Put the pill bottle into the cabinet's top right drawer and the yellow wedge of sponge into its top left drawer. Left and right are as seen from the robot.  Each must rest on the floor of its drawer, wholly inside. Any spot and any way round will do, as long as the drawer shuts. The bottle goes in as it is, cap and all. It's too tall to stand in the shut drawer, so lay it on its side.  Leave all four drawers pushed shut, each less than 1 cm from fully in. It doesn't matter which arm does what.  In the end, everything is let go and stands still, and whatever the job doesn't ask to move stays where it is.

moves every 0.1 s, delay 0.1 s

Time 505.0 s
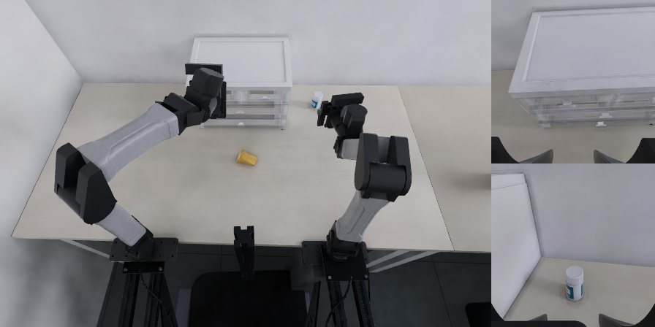C561 R567696411486520597599502514062 L469663387505556582600502493048

R502518524516495502500 L537508514505496500500
R502517518511496502500 L530509510504497500500
R502509517512497502500 L530510509504497501500
R501501517514497501500 L530509511504496501500
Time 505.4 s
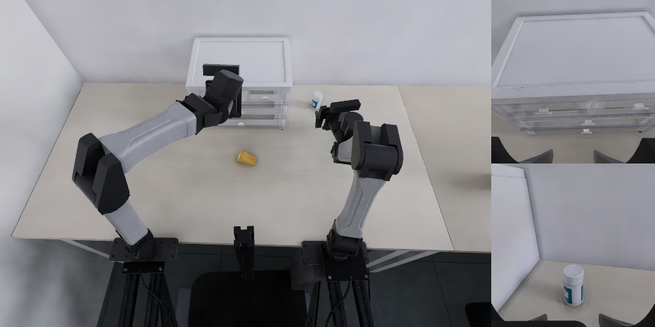C561 R567704417482510598598502517062 L480664389505553584600502493048

R501504520516496501500 L537509514505496500500
R501510513510497502500 L529509509504497500500
R501509504505498502500 L529512507504497501500
R500502500503499501500 L528511509504497501500
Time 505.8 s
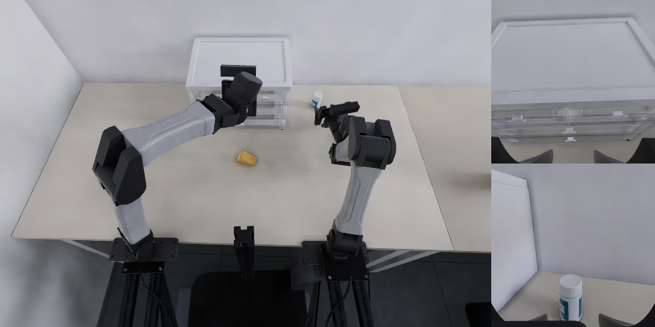C561 R567706423480498598598501520062 L491666392505550587600501493048

L532510511505496501500
R500503499 L529512508504497501500
R500506499 L523512506503497501500
R501508498 L517511506502497501500
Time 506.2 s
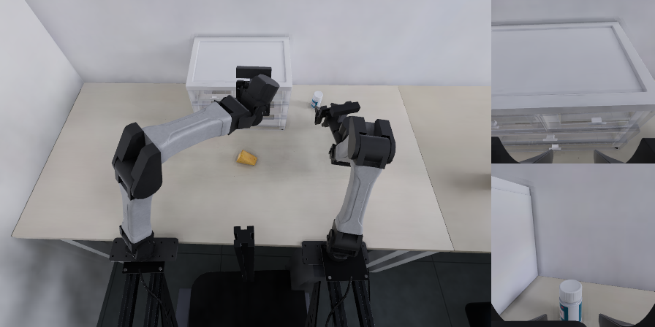C561 R567704423480494598598500520062 L501667394505546589600501494048

R501509498 L514509506502497501500
R501508499 L512509505502497501500
R500506499 L511511503
R500503499 L510512502
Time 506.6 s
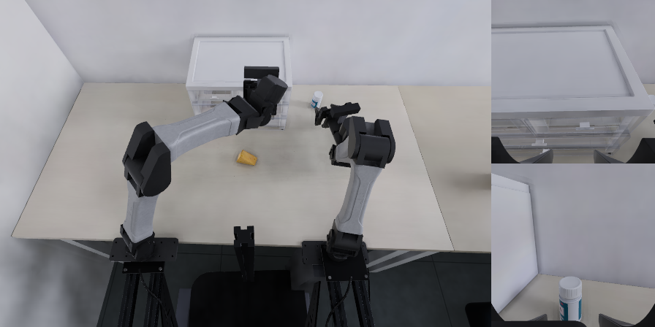C561 R568705423479495598598500521062 L505667396505544590600501495048

L509513503
L508513503501498502500
L507513502
L505513501
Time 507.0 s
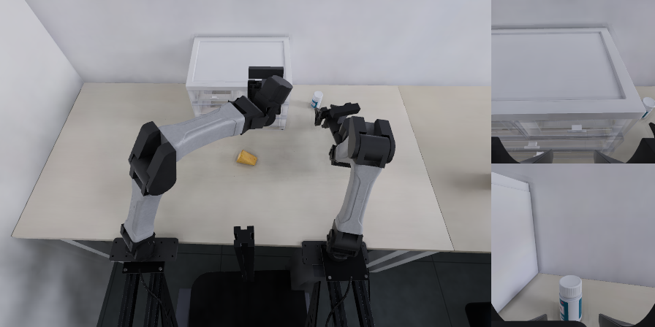C561 R568706423479495598598501521062 L508668397505543590600500495048

L504512501
L502510501
L501510501
L501510501
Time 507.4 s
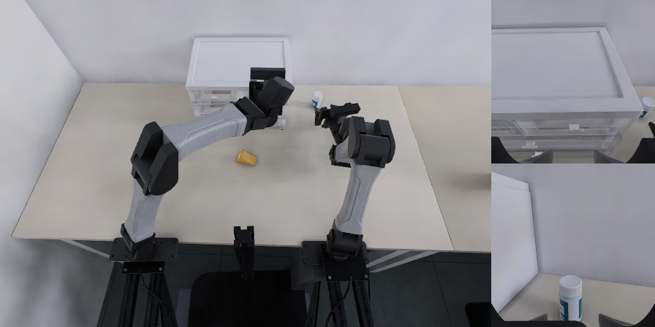C561 R568706423479495598598501521062 L509668397504542590600500495048

L501510500
L500507500
L500503500
hold
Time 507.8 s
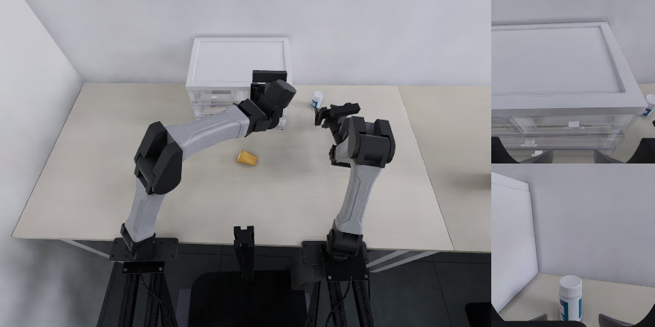C561 R568706423479495598598501521062 L509671397502543590600502496048

hold
hold
R496504513 L500503508
R494506524 L501506515
R493507529 L501507518
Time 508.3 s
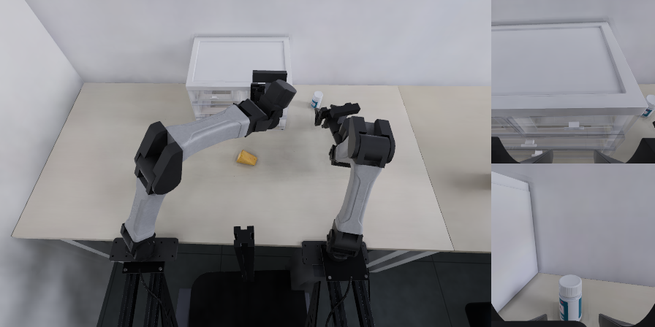C561 R568706424479495598598500521062 L510671398502542591600502496048

R492508528 L500509517
R491508523 L498508515
R493507521 L499506512
R495507518 L501504509
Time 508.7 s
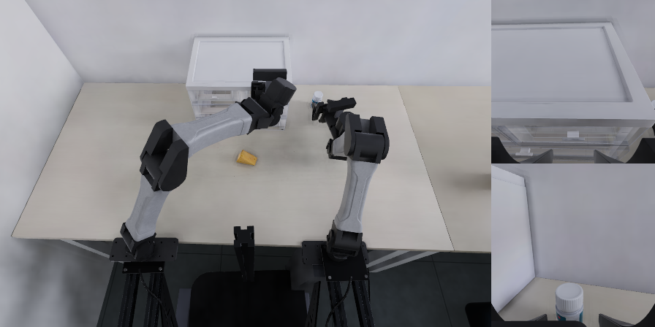C561 R566708432478494597598500522062 L510673402501542591600502498048

R496505513 L502504507499503500500
R497504512 L502504507499503500500
R496504512 L501505507499503501500
R496504513 L501505508
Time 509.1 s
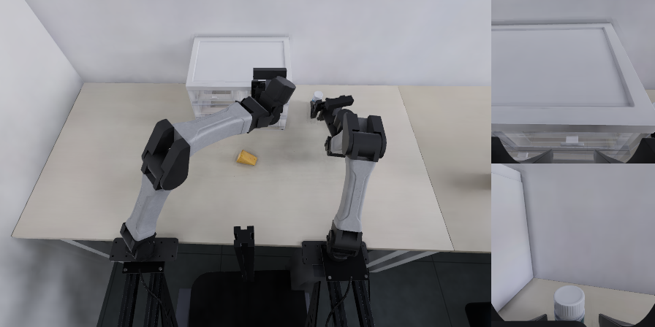C561 R565709435478494597598501522062 L510674403501542591600501498048

R495504513 L500505508
R495505512 L500505508
R496504510 L500505506
R497503507 L500504505
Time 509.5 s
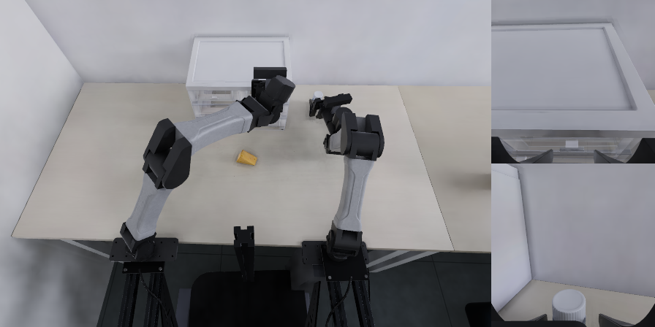C561 R565710438478494597598501522062 L510674405501541591600502498048

R497502505 L501504504
R497501505 L501503503
R497501505 L501503503
R497501505 L500503503
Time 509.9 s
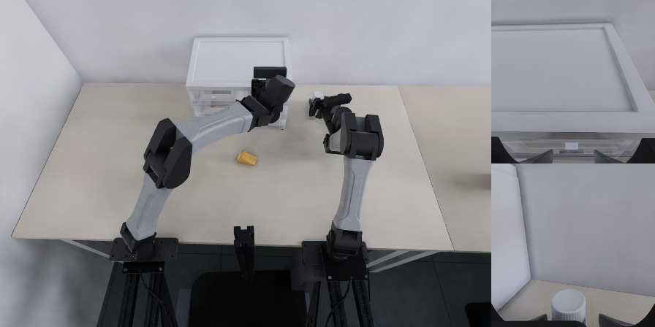C561 R565710438479495598598501522062 L510675405501541591600502498048

R497501504 L500503502
R499501503 L499502502
hold
R502501500
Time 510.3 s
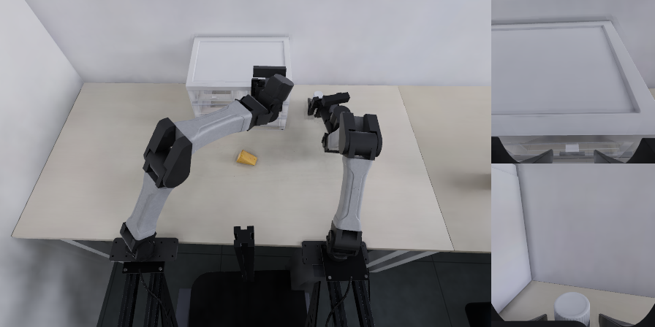C561 R563710439479495598598501521062 L510675406503542591600502496048

hold
hold
hold
R501500500500500500460 L500500499500499500460
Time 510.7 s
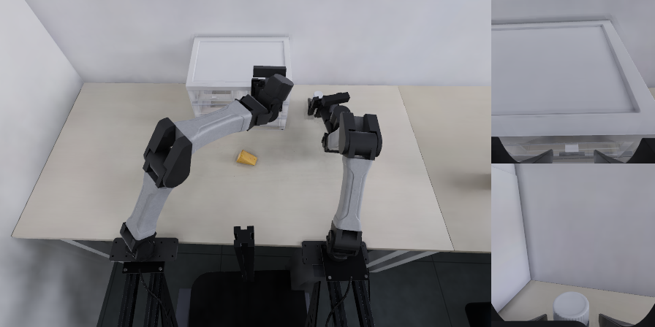C561 R564710439479495598598501521062 L510675406503543590600502495048

R501500500500500500460 L500500499500499500460
R501499500500500500460 L500500499500499500466
R500500500500500500467 L501500499500500499475
R500500500500500500467 L501500500500500499475
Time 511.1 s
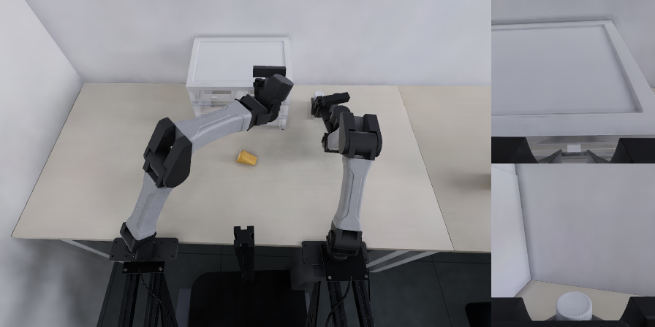C561 R564710439479495598598501521034 L510675406502543590600503496026

R500500500500500500467 L501500500500500499475
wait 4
R500487496 L500500493
R501474492 L500500487
R497462487498500501490 L499501480
R492449485496500501490 L498501474
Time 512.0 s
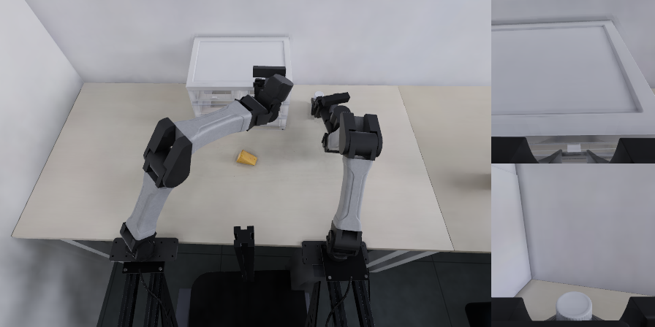C561 R563710438479497598598502521033 L510675406502542591600503496026

R489440487498501501490 L498500470
R485439487496502501490 L498500467
R478448484492502502490 L498500466
R475458480487502503490 L497500464
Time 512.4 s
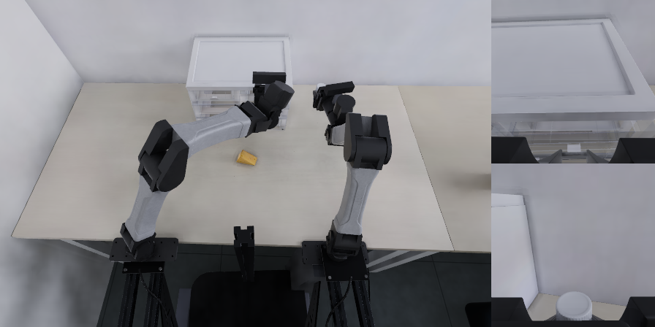C561 R561694435481501598598503519033 L509675400502541591600502496026

R483475483488502503490 L498500471
R484479481486503503490 L498500471
R484479480484504504490 L497500469
R480469478482504504490 L497499464
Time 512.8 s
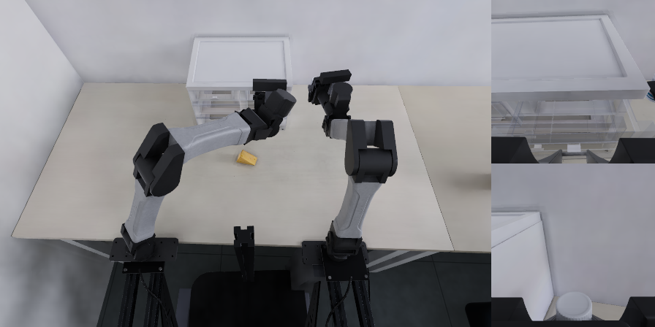C561 R555686431481512597598506518033 L509675394502541591600502497026

R476453477484502504490 L497499461
R477446475484501505490 L497499460
R483455475484502505490 L496499463
R487465469480502505490 L496499461
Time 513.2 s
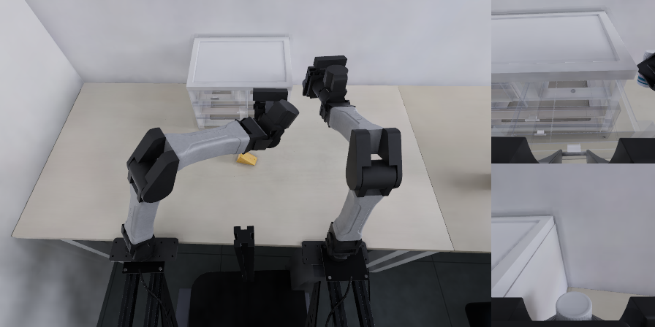C561 R547674426481527595598511517033 L509675385502541591600502497026

R488474464476501505490 L495499459
R490482466478501504490 L495498464
R490476462478500505490 L495498465
R489472457477500505490 L495498466
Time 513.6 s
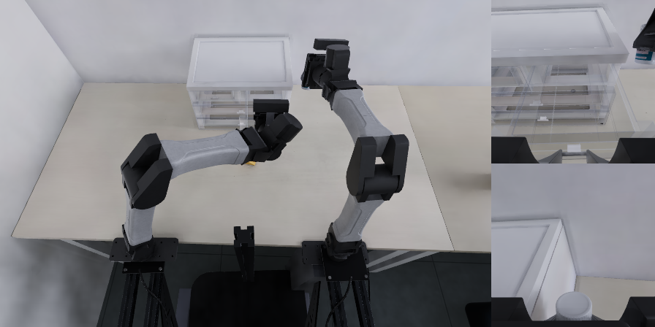C561 R544666421481543588598516513033 L509675376502541591600502497026

R490476464482500504490 L495498472
R484479463480500505490 L495498479
R479490458475499505490 L495498487
R482497464478500505490 L495498490
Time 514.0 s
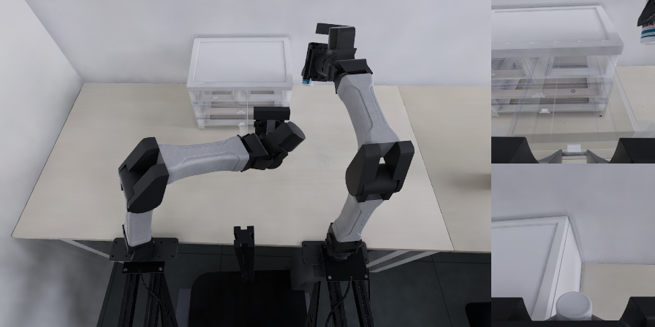C561 R542655413480556581597520510033 L509675371501541591600502497026

R476501464478500505490 L495498490
R472505461477501506490 L495498492
R469503464478502506490 L496497495
R465502463480503506490 L497498498
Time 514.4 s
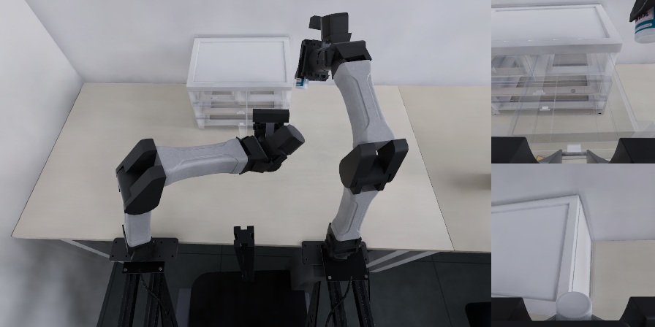C561 R534652406476569569596526507033 L509675368502541591600502497026

R464503462481504506490 L498498500
R463504463481505506490 L499498501
R475504472486505504490 L499498501
R475505474486505504490 L499498501
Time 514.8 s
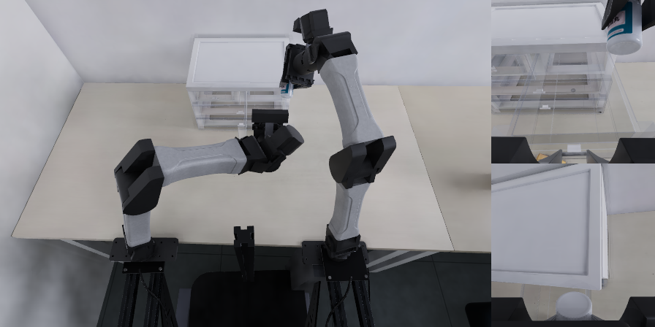C561 R522652396473578557595531503033 L508675368502542591600502496026

R475505475487506504490 L499498501
R472502477488506505490 L500498501
R473502478490505505490 L500498501
R477501481491504505490 L500498501
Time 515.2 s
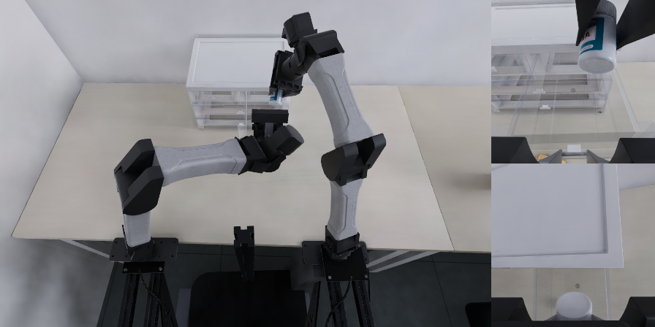C561 R514654390472583548594534496033 L508675368502542591600502496026

R483500485493504504490 L500498501
R486499488495504504490 L500498501
R487499490496503503490 L500498501
R488499491496503503490 L500498501
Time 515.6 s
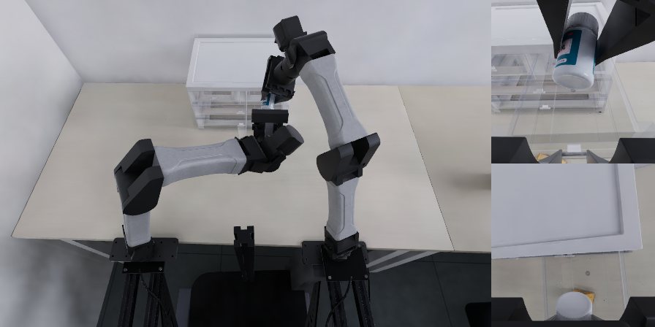C561 R509655386471586543593535492033 L508675368502542591600502496026

R489499491496502503490 L500498501
R489499493497502503490 L500498501
R489498493497502503490 L500498501
R489497493498502503490 L501498500
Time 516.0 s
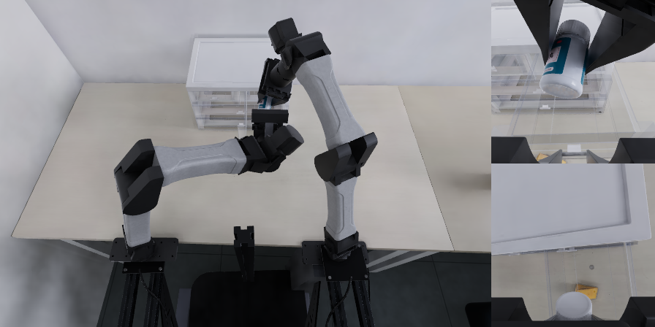C561 R506656384471587540593536489033 L508675368502542591600502496026

R491497495499502503490 L501498500
R494497496
R496497497 L500498501
R496497498 L500498501
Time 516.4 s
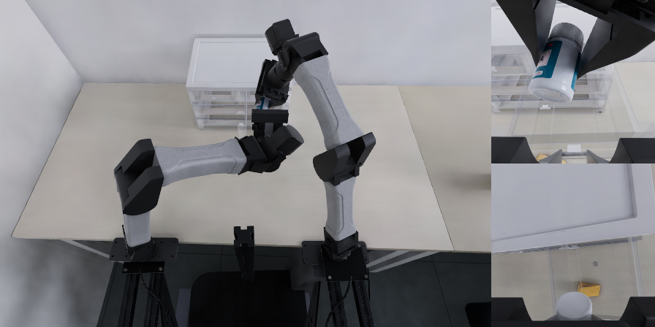C561 R505656383471588539592536488033 L508675368502542591600502496026

R496496498 L500498501
R497495498
R497496498 L501498500
R498495499
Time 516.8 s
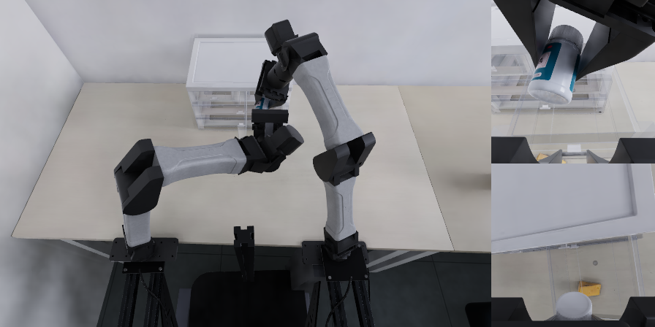C561 R504656382471588538592536487033 L508675368502542591600502496026

R498495499
R498493499
R499493499
R499493499
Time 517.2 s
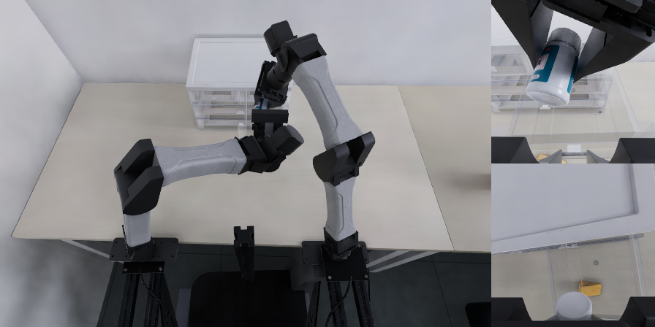C561 R504657382471588538592537486033 L508675368502542591600502496026

R500494499
R500496499
R500497499
R500497500
R500498500
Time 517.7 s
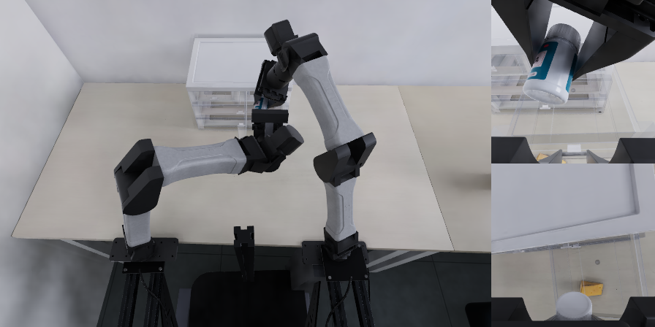C561 R504656382470587539592537487033 L508675368502542591600502496026

hold
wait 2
R500509502
R500520504
R500530506
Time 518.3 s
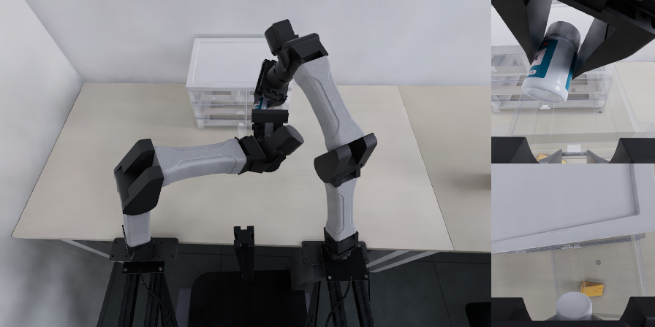C561 R504656382470587539592538487033 L508675368502542591600502496026

R499533510
R498528514
R498522514
R499517512503499501490
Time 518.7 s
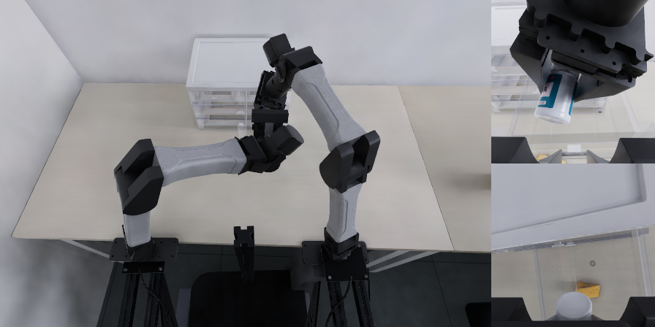C561 R503666382471588537592536486033 L508675368502542591600502496026

R500513509
R501512507
R502509505
R503510504
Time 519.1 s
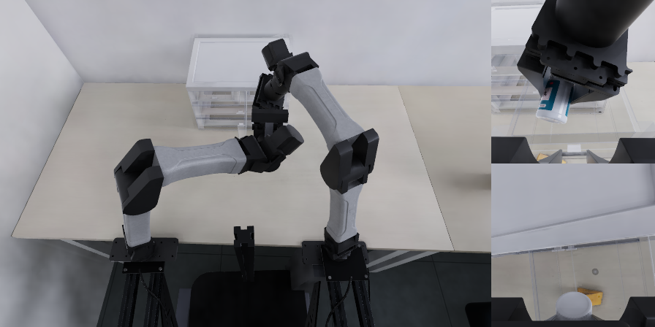C561 R502670384469587538592538487033 L508675368502542591600502496026

R503511504
R504513503
R504514503
R504512502
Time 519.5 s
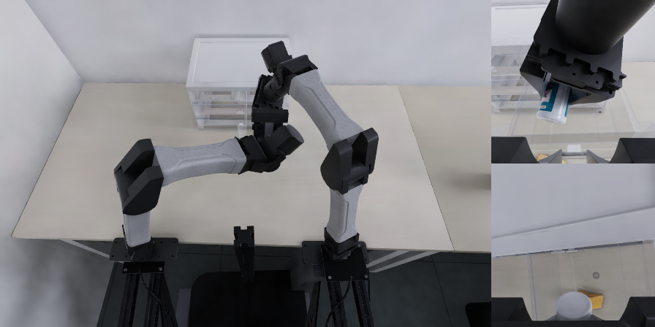C561 R502672385469587539592538488033 L508675368502542591600502496026

R504508502
R505505502
R505504501
R505505501
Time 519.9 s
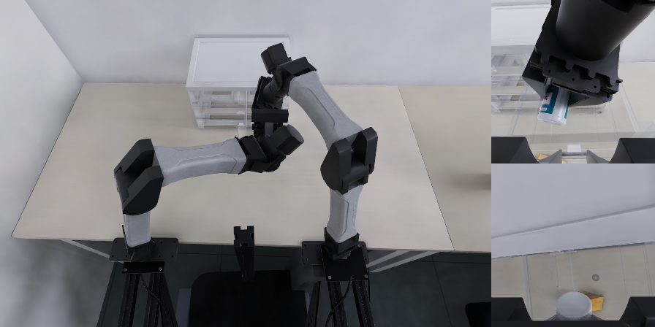C561 R502673385469587539592538488033 L508675368502542591600502496026

R505505500
R505505500
R503504500
R502502500
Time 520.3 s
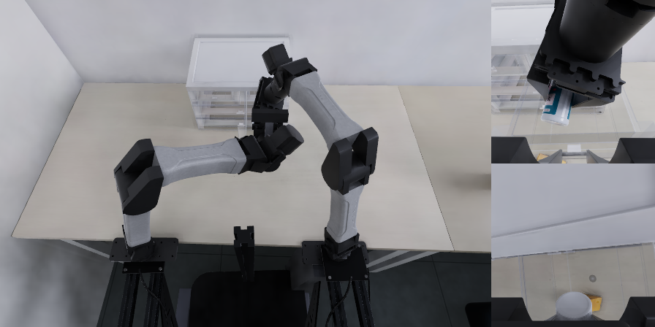C561 R503674385469587538592538488033 L508675368502542591600502496026

hold
hold
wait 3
R500500500500501500517 L500500501500500500523
R500500500500501500517 L500500501500500500523
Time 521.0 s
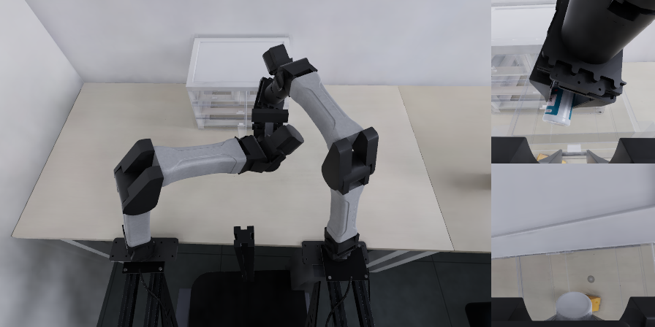C561 R503674385469587538592538488033 L508675368502542591600502496026

R500500500500501500517 L500500501500500500522
L499505499
L497513498
L497516497497498501500
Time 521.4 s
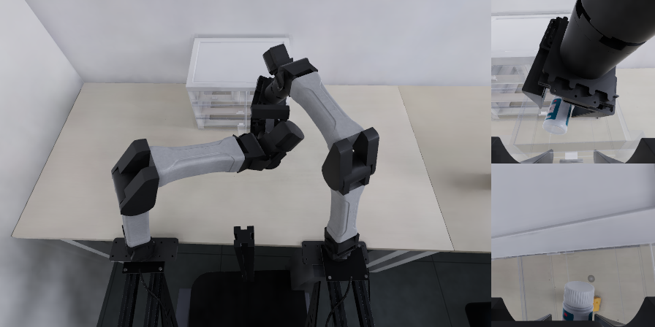C561 R503674385469587539592538488051 L509671368504540592600501495048

L497516497497499502500
L497516497497499502500
L496515498497499503500
L496515498497500504500
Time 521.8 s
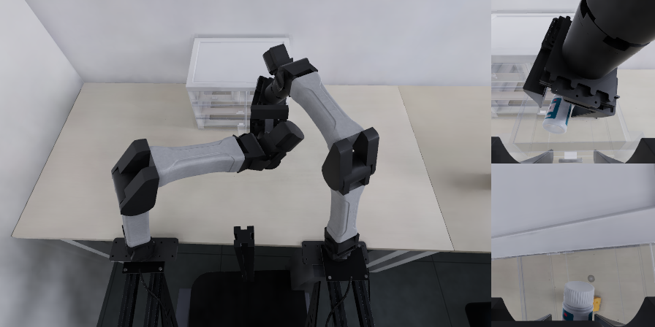C561 R503674385469587539592538488051 L509671368504540591600499496048

R500488497 L497513498498500504500
R500476494 L499511498498501503500
R500462491 L500506499
R501455490500499500500
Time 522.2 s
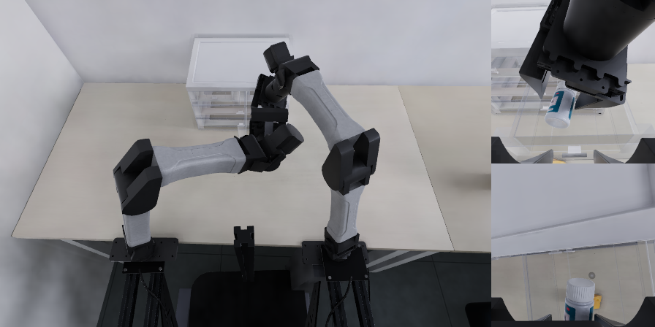C561 R503669385469586540591539488051 L508675368502542591600502497048

R502465487 L502499500
R515481488498494498500 L502498500
R527496490498489496500 L502498500
R526505492498488496500 L502498500
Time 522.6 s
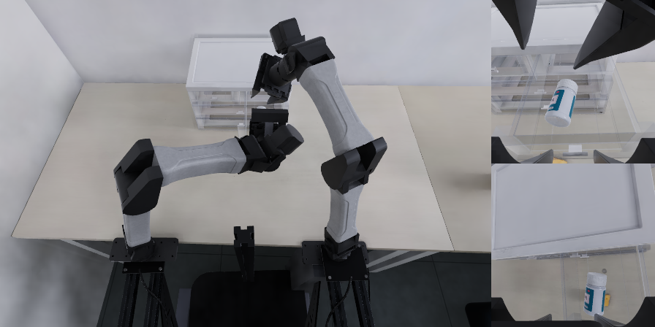C561 R504652384465581547590543493051 L508675368502542591600503497048

R534504496503484498500 L502498500
R535503496508480499500 L502498500
R524500496508482501500 L501498500
R525499503512480502500 L501498500
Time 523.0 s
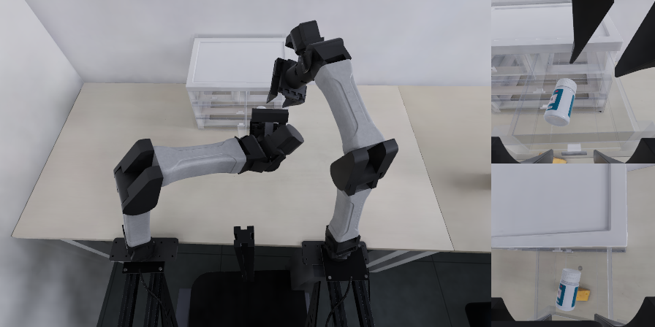C561 R517655383463583542592540501051 L508675367503543590600503496048

R525502508515478502500 L501498501
R518504506512480502500 L501498501
R522508508514480502500 L501498509
R523509510516478502500 L502498518
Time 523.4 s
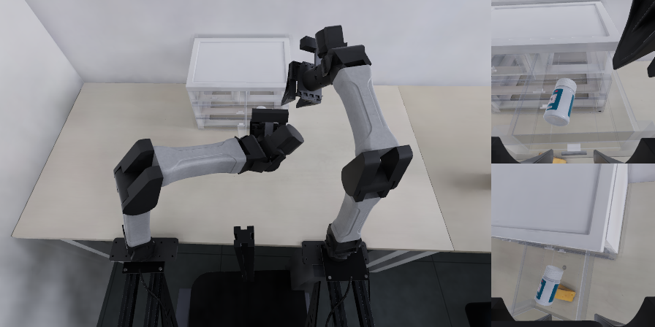C561 R527657384456578544590541517051 L508675367503543590600503496048

R517507506514481502500 L502498518
R520508509516480502500 L503498528
R521512511518478502500 L504497536
R515509508515482501500 L504497531
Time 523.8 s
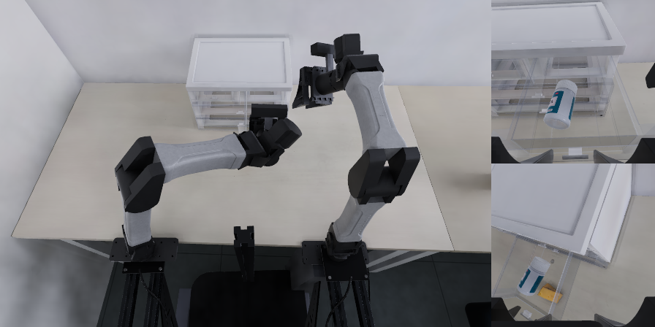C561 R535662385448573544585540534051 L508675373503543590600503496048

R514510509514483501500 L505497536
R512510509514483501500 L505498539
R508509507513485501500 L506497536
R505506505509489501500 L506497540
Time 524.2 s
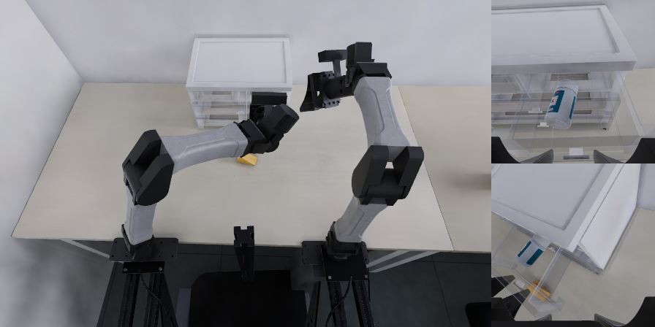C561 R541667387441568544579536549051 L508676383502544590600503497048

R500501504507492501500 L506497538
R497497504505494501500 L506497537
R497498503504496501500 L506498533
R497498502502497501500 L506498527
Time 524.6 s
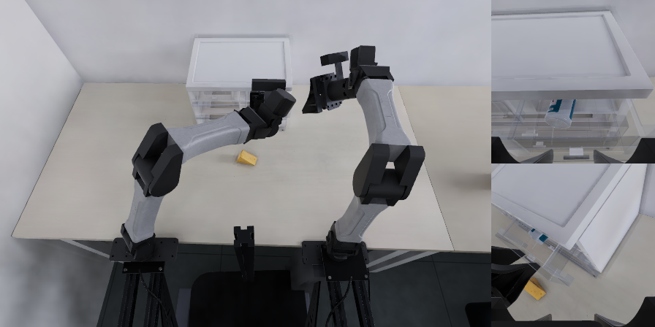C561 R542668388439565544576534555051 L509676395502544590600503497048

R498499502502497501500 L505498522
R498499501 L505498519
L505498515
L505498513
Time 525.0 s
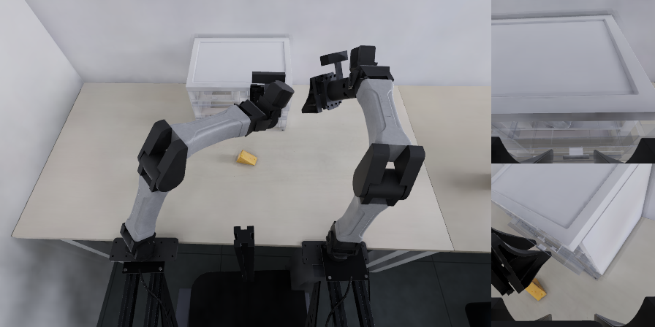C561 R542668388437564544575534558051 L509676401502544590600503496048

L504499512
L504499512
L503499513
L503499513
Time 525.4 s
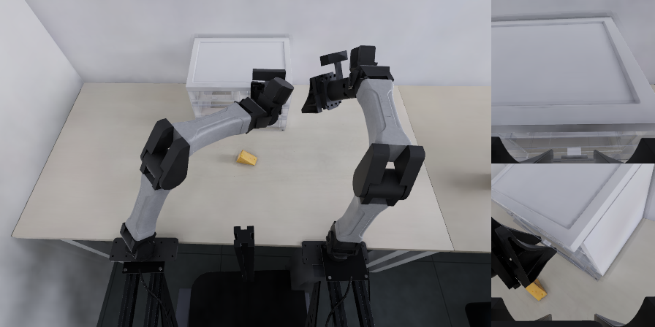C561 R542668388437564544574533558051 L510676403503543590600502496048

L502499509
L502499506
L502499504
L502499504
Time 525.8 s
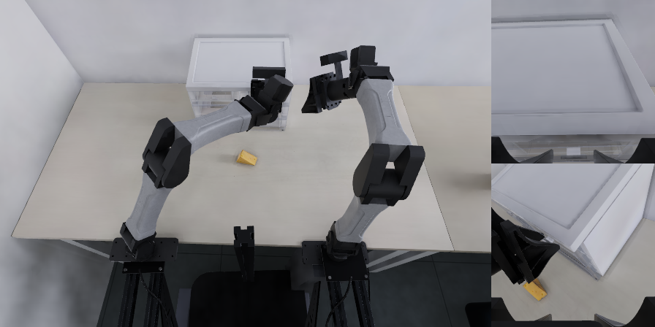C561 R542668388437564544574533558051 L510676405503543590600502496048

L501499504
L501500504
L500500503
L500500502
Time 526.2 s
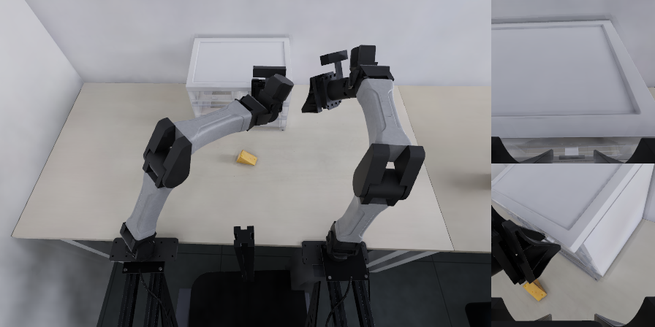C561 R542667388437564544574533558051 L510675406503543590600502495048

hold
hold
hold
hold
